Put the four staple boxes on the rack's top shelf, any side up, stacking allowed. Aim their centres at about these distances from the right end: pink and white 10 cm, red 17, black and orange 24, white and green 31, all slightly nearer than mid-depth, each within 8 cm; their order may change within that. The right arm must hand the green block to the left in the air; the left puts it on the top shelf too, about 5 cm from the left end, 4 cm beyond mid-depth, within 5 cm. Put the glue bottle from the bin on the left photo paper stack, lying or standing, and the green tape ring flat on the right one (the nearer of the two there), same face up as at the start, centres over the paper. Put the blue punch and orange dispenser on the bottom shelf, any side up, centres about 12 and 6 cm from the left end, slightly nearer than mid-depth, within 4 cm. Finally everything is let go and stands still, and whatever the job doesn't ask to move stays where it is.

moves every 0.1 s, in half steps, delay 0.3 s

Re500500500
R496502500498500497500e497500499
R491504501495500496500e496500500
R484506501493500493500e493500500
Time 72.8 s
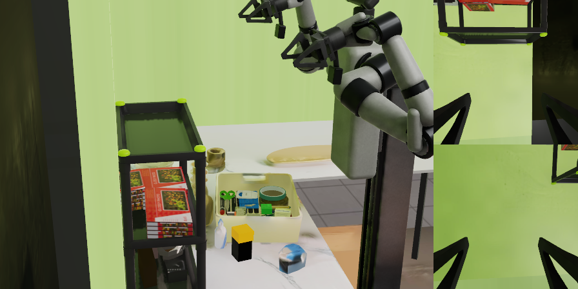C521 R516597774409535479522499402089e582642828 L540601649410537479522498402089e623643628

R478506500490498492500e488500500
R473506503489500490500e486500500
R471506502488500489500e484498501
R468508502486500485500e481498500
R461512501485500484500e480498498
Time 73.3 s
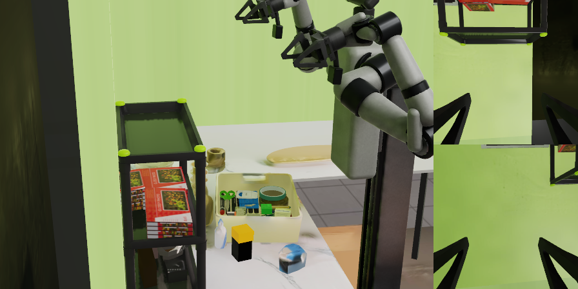C521 R513598773411539477523494403090e580641828 L540601649410537479522498402089e623643628

R460514500485500484500e478500500
R457518496484500482500e477500498
R457520492483500480500e476498499
R454526491484500479500e475498497
R455530486486500478500e472498497
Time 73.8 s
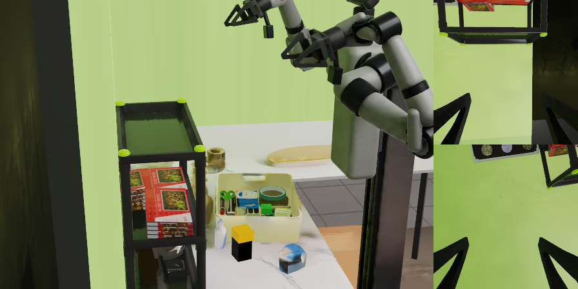C521 R504602772418548470522480405090e575641828 L540601649410537479522498402089e623643628

R455534481485500476500e471498495
R457538477486500474500e471496495
R460542474487500473500e471494495
R462548470492500472500e470494493
R466552465493500471500e469494492
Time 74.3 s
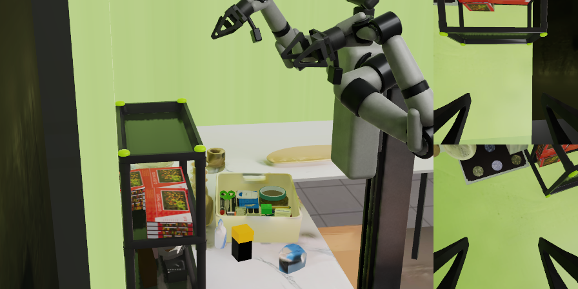C521 R493611767429560463518464408090e568640828 L540601649410537479522498402089e623643628

R471556462493500471500e470494490
R478558457496500472500e473494491
R484564456498498471500e472492489
R492566453501498471500e474492488
R498570452502498470500e474492488
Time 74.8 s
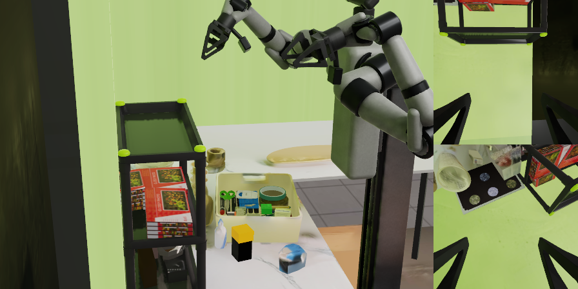C521 R485625758448574457508455411090e561638826 L540601649410537479522498402089e623643628

R507572451505498471500e475492487
R512572455508498471500e477490486
R520572457509498473500e480490487
R525572458510498475500e481490488
R534574460512496474500e483490487
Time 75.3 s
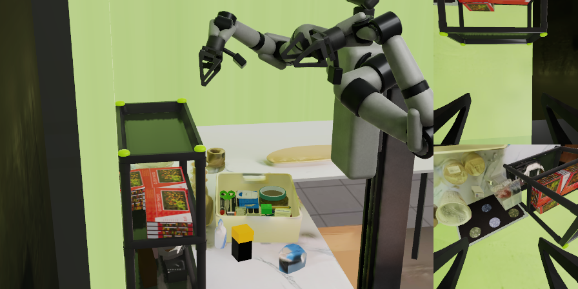C521 R486644745472586458499456410090e555636823 L540601649410537479522498402089e623643628

R540574465513496475500e484490486
R543570470515496479500e485490488
R547568477516496480500e488488489
R550564482516496480500e488490489
R549562488517496482500e490490488
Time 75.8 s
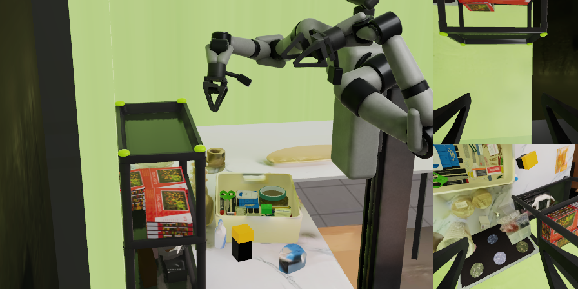C521 R495663735495594467493466406090e550633820 L540601649410537479522498402089e623643628

R551560491518496484500e490490488
R552554496516496485500e491490489
R549548499517496487500e492490491
R547546503516496488500e495492492
R544540505515496490500e496492493
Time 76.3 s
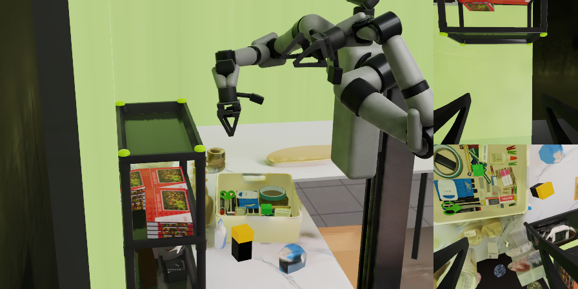C521 R509680731512597481493481402090e548631818 L540601649410537479522498402089e623643628

R538536507514498491500e497492495
R533532507512498492500e497494495
R529526508510498494500e498496497
R523520507508498495500e498496497
R518516505506498498500e499498498
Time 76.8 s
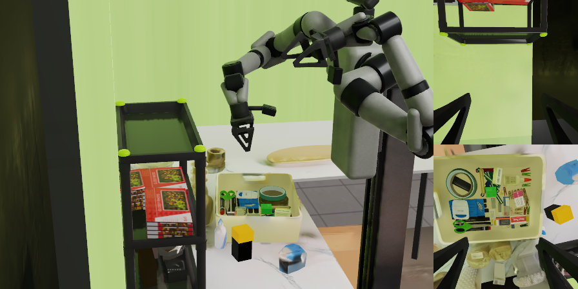C521 R521690732523597494495494400090e547628816 L540601649410537479522498402089e623643628

R509510504e499500498
R504506502e500500500
R503502498
R504502500
R504502500
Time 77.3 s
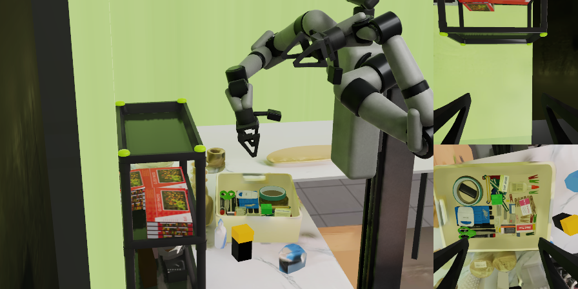C521 R525694733525597499497500400090e547628815 L540601649410537479522498402089e623643628

R503502498
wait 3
R507530503500500500465
R514558508501498502465
R517554508502498499478
R517556508e497502492
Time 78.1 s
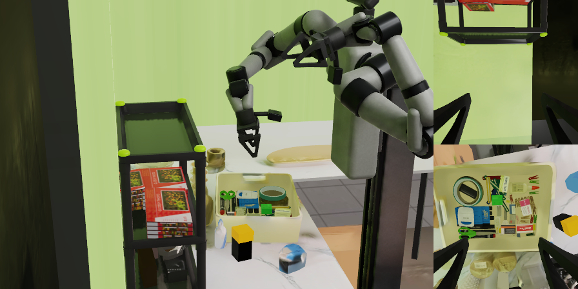C521 R525694733524597499497500400083e547628815 L540601649410537479522498402089e623643628

R516562506500496500500e496502490
R514566510
R511564507501496502500
R524572508
R527568509
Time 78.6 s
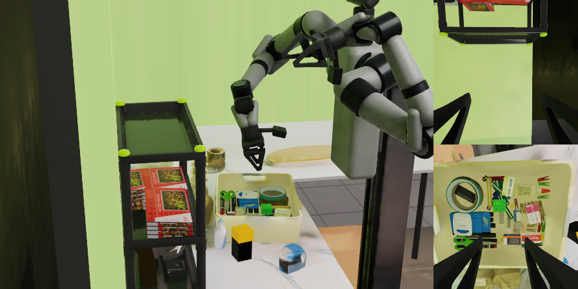C521 R529709735523597501498501400054e548631815 L540601649410537479522498402089e623643628

R517542504499498498500
R514534503
R512534504500496500500
R514536508
R515530505
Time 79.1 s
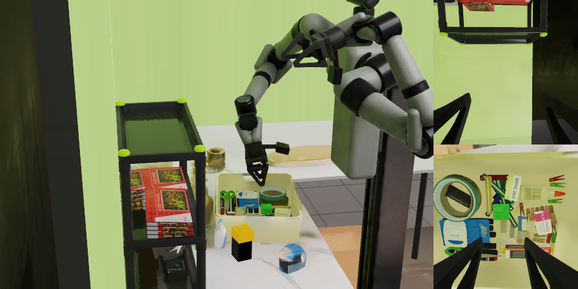C521 R532722737522598502499502400054e549637814 L540601649410537479522498402089e623643628

R511524502
R511520502
R508518502
R508516502500498500500
R508516502
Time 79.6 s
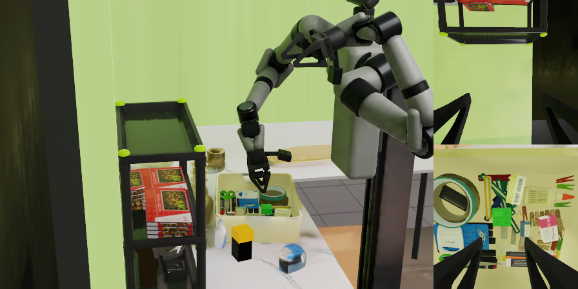C521 R534728738521598502500502400054e550640813 L540601649410537479522498402089e623643628

R511516502
R507514503
R507510503
R503506501
R503504501
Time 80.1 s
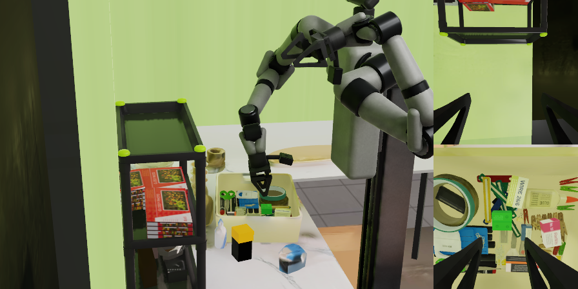C521 R535731738521598502501502400054e550642813 L540601649410537479522498402089e623643628

R503504501
R504504502
R503504501
hold
hold
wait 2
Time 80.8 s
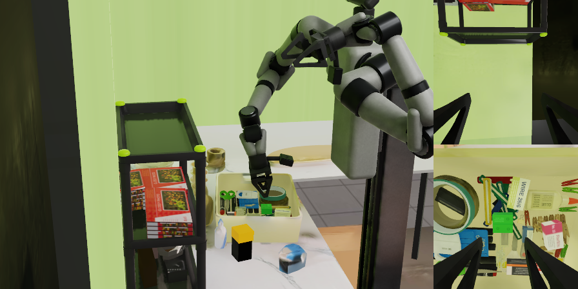C521 R535732738521598502501502400054e551642813 L540601649410537479522498402089e623643628

R507522503500498500500
R510538505
R516544506502496499500
R510524501
R505518497
R502520499
R504522502
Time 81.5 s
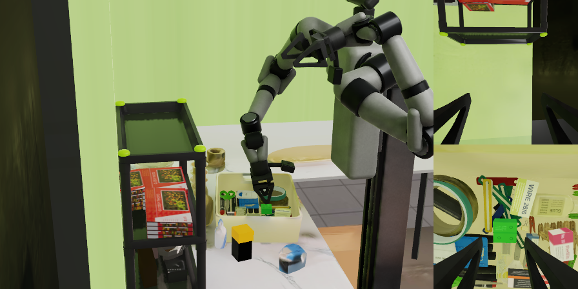C521 R537739740521598503503503400054e551645812 L540601649410537479522498402089e623643628

R503518501
R501512497
R502512499
R500512500
R500512500
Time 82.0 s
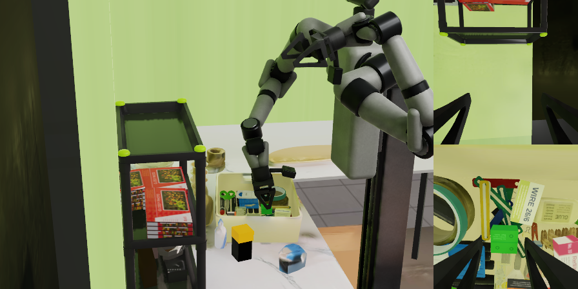C521 R538743740521598504503503400054e552648811 L540601649410537479522498402089e623643628

R499510498
R497506499498500501470
R496502500498500501470
R496500500500502500482
R497500502501502502489
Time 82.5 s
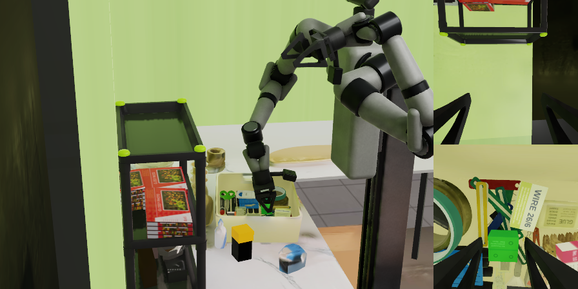C521 R538746739522598503504503400048e552650810 L540601649410537479522498402089e623643628

R497500502501502502489
R498500504503500501489
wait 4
R498476501
R498454501
R493436485489500505490 L506522491507502496472
R487432480482502509490 L512542485512502490472e538516519
R489438476482502509490 L514548481516502488483e543516520
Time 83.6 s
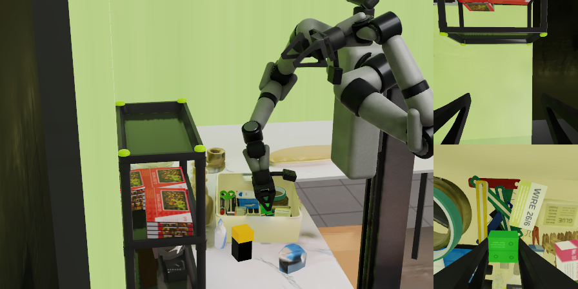C521 R538746739521598504504503400035e552650810 L540601649410537479522498402089e623643628

R487450473481500512490 L514556481517502487500
R486458466477500512490 L513570483520502483500
R485462465475500513490 L516574480524502482500
R481466467478500514490 L514574484525502484500
R480468465476500515490 L510576486524502485500
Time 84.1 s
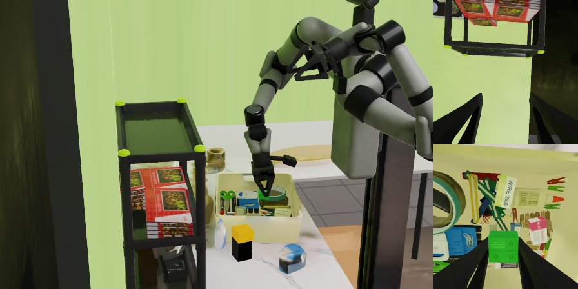C521 R535730733513599490503490401035e553642815 L542611646413547484521505402059e630647632

R482468464476500515490 L511576491523504483500e533520526
R492480479485500510490 L507548493512502490500e525508517
R493482478484498508490 L504550495514500491500
R489478471480498510490 L502562499519502488500
R485472465477500512490 L501578502521502484500
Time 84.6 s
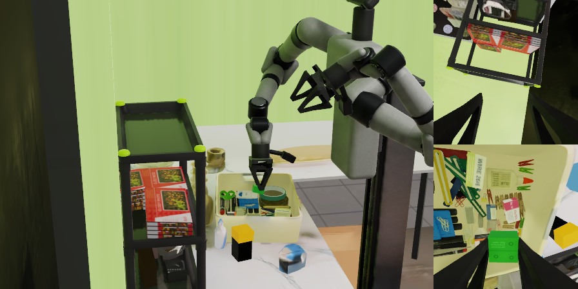C521 R530723725500596473506473404035e554639818 L545629643421561496520521404059e637654638

R492480477484500508490 L502550503512502490500
R493482478484498508490e498488501 L498550508512502490500
R489478471480498513490e497488499 L495562510517502487500
R486472466476498515490 L492580514521502484500
R487480480485500510490 L495548508514500491500
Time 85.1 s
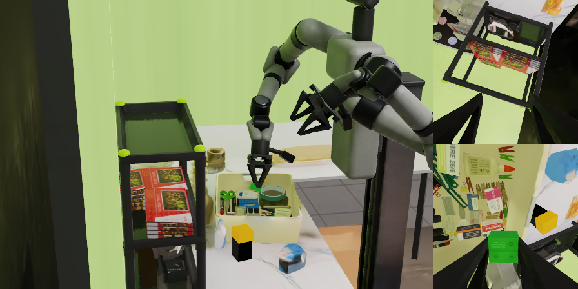C521 R528718720493591459509460409035e555639819 L545642643426568505522531408059e640657642

R494480480484498508490 L491546513514500491500
R490474473479498511490 L486558519519500488500
R487470468477498512490 L483572525521502484500
R493480478484498508490 L488542515514502491500
R494478475482498509490e495494496 L484540520514502491500
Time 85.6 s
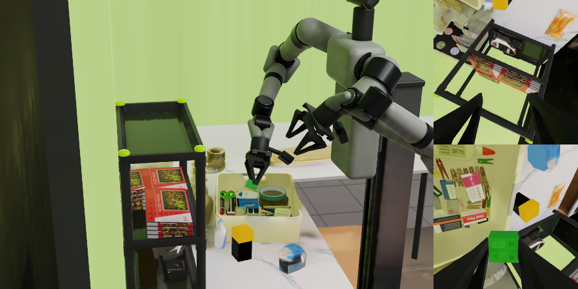C521 R524713714484583446514448416035e555638819 L543657645434573516525541412059e641660643

R492472469479498511490e494496494 L477550527517502487500
R488472470478498514490 L473560532521504484500
R480466468475500516490 L467550533519504485500e469506482
R484466467473498517490 L460546535520504483500e461502475
R491474470477498512490 L466538524515502483500
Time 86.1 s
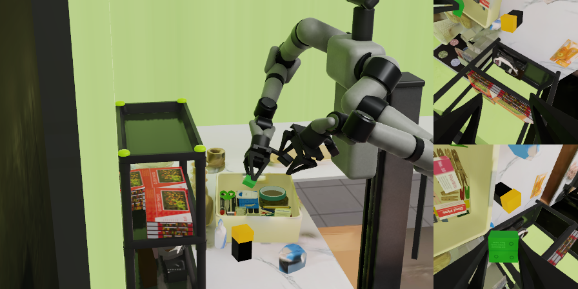C521 R522708708477571434520437425035e556638819 L539671651444577529530552420059e639662642

R490472469475498513490 L460532523516502480500
R487464465471498518490 L452530533521504477500
R493474474478498514490e495510489 L463520524514504484500
R493472474475498513490e494514487 L459504521513504483500
R489460467470498519490 L447502532520504475500
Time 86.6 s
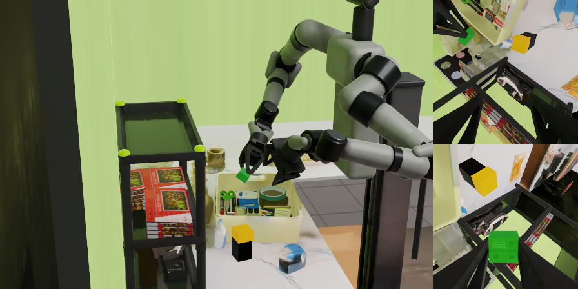C521 R517700701469552421531426440035e556642817 L530683661458578547536561430059e630660636

R484448460465498523490 L440492533520506471500
R493456462465496520490 L438470525517506475500
R492456465463498521490 L436454519516506473500
R490452466465498523490 L436446515516506473500
R495452465465498523490 L436436515516506473500
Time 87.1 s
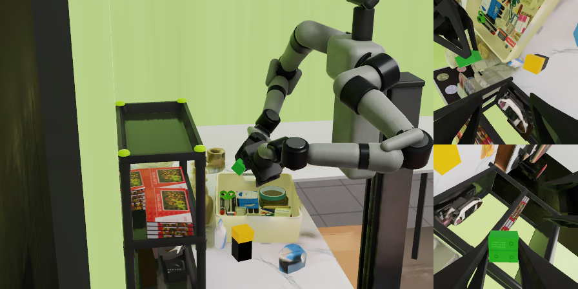C521 R514691694463525411544420459035e556649814 L520686670479575562547563439059e612648625

R493450467465498523490 L441432519518508472500
R498470478479498511490 L463454512511504484500
R502488489492498503490 L481478507
R503496498
hold
